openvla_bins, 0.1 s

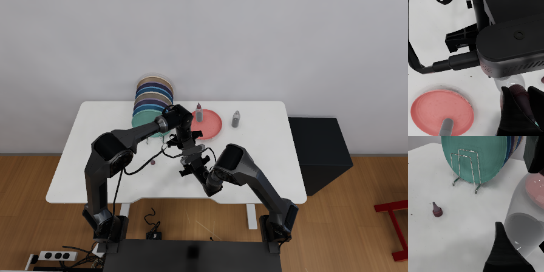R -74 98 1010, -49 -43 76, 84 -47 28, 38. L -75 51 937, 1 53 85, -93 31 -19, 22. Camera 1011, -1 -53 -85

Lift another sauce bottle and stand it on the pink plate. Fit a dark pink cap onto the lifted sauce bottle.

128 128 128 128 128 128 0 128 128 128 127 112 101 87
